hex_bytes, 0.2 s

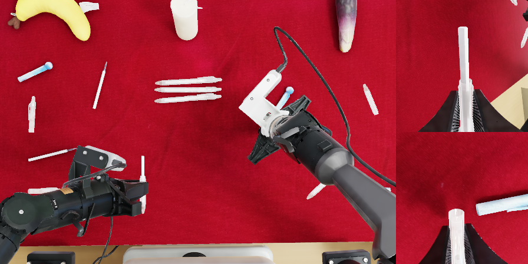R 152 814 49, 0 99 11, 66 -8 75, 10. L -111 702 -67, 67 73 13, 74 -65 -17, 10. Camera 853, -1 100 5, 100 1 0

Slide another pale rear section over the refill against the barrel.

8068058067FB7F2807FFF800800800800800800FFF
